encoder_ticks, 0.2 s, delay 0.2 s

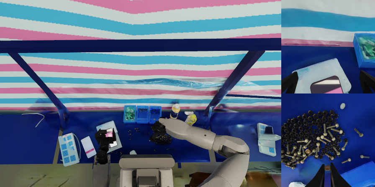R joints -51 -46 85 107 32 -9 75, 445 -111 60, 1 0 -100, 58 82 1, 8. L joints -32 3 4 -126 5 27 1, 439 252 142, 92 0 -39, 1 -100 2, 89. Camera 63 20 1421, 46 0 -89, -1 -100 0
1468,1524,3012,3263,2407,1946,2906,8,1688,2081,2091,616,2104,2357,2056,89

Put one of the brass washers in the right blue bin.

1444,1556,2986,3207,2378,1944,2932,5,1688,2081,2091,616,2104,2357,2056,89
